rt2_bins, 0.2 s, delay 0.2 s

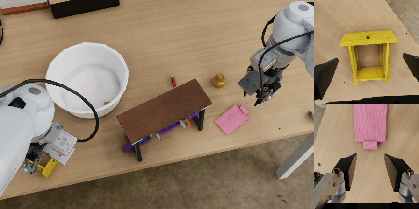R 597 -291 64, -5 13 -99, 91 41 0, 40. L 573 276 68, 11 13 -98, -76 65 0, 92. Camera 181 80 1010, 44 -11 -89, -24 -97 0

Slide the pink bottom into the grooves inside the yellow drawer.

0 127 130 113 128 129 128 154 130 130 113 128 128 128 21
